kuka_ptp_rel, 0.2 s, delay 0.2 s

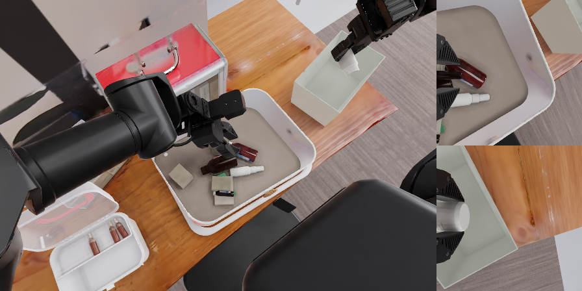R joints 49 -84 -54 -98 -141 68 -66, 356 -554 213, 15 -23 -96, -28 -94 18, 43. L joints 70 168 56 -97 66 20 -38, 335 -122 168, -22 -41 -88, -88 48 0, 33. Camera 164 53 821, 27 -20 -94, -59 -81 0

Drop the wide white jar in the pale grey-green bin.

R: PTP_REL {A1 2.28, A2 -1.14, A3 4.17, A4 -0.37, A5 5.75, A6 -5.71, A7 6.62}
R: GRIP(37.3)
L: PTP_REL {A1 -0.11, A2 0.04, A3 -0.15, A4 0.01, A5 0.11, A6 -0.08, A7 0.02}
L: GRIP(34.0)
